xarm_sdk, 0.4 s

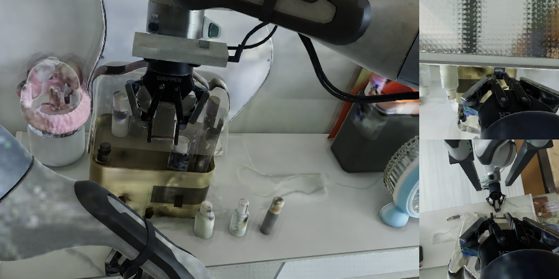R 518 -124 266, -38 4 -92, 14 99 -2, 41. L 484 -96 27, 95 2 -30, -4 100 -6, 29. Camera -3 -3 751, 70 -28 -66, -20 -96 19
right.set_servo_cartesian([517.9, -123.7, 266.3, -179.0, -22.7, 171.6])
right.set_gripper_position(397)
left.set_servo_cartesian([484.2, -96.2, 27.4, -168.0, 72.3, -166.5])
left.set_gripper_position(276)

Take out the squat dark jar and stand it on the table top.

right.set_servo_cartesian([521.8, -123.5, 267.3, -179.9, -22.2, 172.1])
right.set_gripper_position(3)
left.set_servo_cartesian([483.4, -97.3, 22.4, -167.6, 71.7, -166.5])
left.set_gripper_position(0)
